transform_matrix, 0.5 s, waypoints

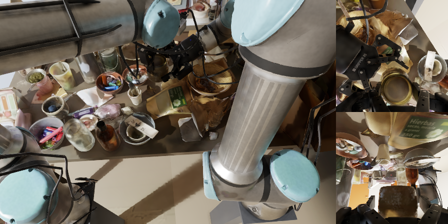R 388 -2 182, -32 88 -35, -94 -34 0, 88. L 386 -6 229, 0 0 -100, -83 56 0, 64. Camera -123 -10 724, 53 -3 -85, -8 -100 -1
right matrix: 0.113 -0.941 -0.319 0.388 -0.328 -0.338 0.882 -0.002 -0.938 0.005 -0.346 0.182; gripper: 0.088
left matrix: -0.564 -0.826 0.000 0.386 -0.826 0.564 -0.001 -0.006 0.000 -0.001 -1.000 0.229; gripper: 0.064

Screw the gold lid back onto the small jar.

right matrix: 0.119 -0.941 -0.317 0.410 -0.322 -0.338 0.884 -0.062 -0.939 -0.003 -0.343 0.205
left matrix: -0.561 -0.828 0.000 0.386 -0.828 0.561 0.000 -0.006 0.000 0.000 -1.000 0.229; gripper: 0.024
